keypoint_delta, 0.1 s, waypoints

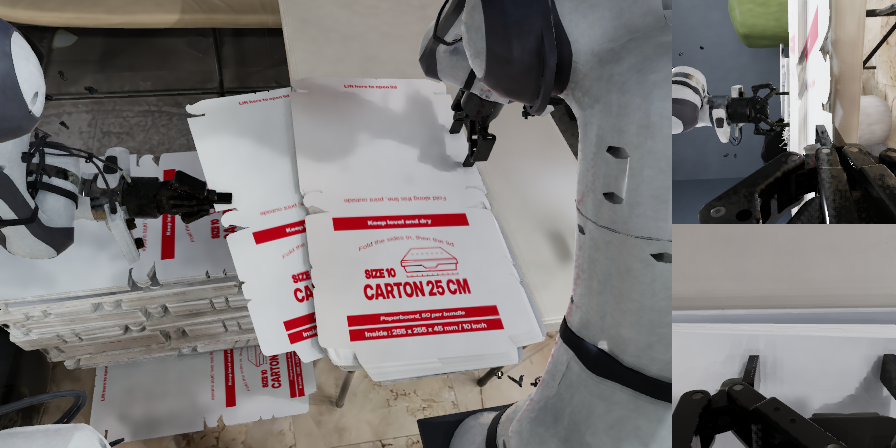R 324 717 681, -2 100 0, 17 0 -99, 88. L -138 712 517, 100 4 6, -4 100 -1, 3. Camera 747, 7 83 55, 100 -9 0

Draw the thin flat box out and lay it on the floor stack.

R500505501504501497503498497 L497500499500497499500506499
